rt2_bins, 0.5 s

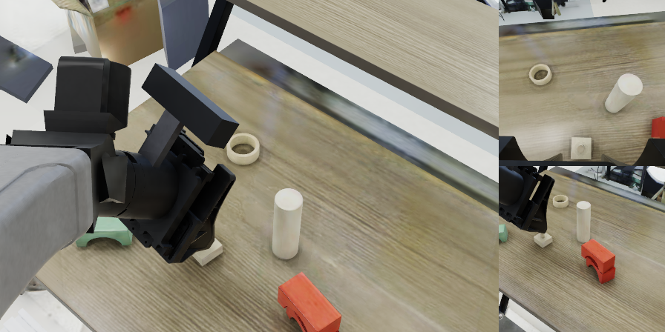R 236 102 61, 70 -10 -71, -14 -99 0, 46. Camera -18 -200 621, 49 42 -76, 65 -76 0

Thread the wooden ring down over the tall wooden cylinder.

0 172 144 147 124 140 175 74
